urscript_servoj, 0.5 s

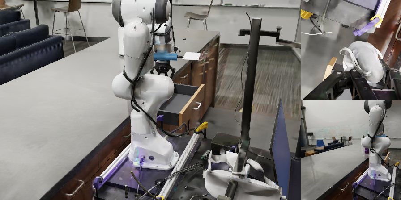R joints -76 -21 -5 -149 -3 121 -7, 364 51 236, -12 -5 -99, -29 96 -1, 37. Camera -1197 -534 865, 85 35 -39, 39 -92 0
servoj([-1.3318, -0.3632, -0.0863, -2.6074, -0.0515, 2.1054, -0.1181])
rq_move(146)

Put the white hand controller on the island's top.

servoj([-0.8506, -0.2070, -0.0182, -2.4535, 0.1033, 2.0743, 0.3442])
rq_move(254)
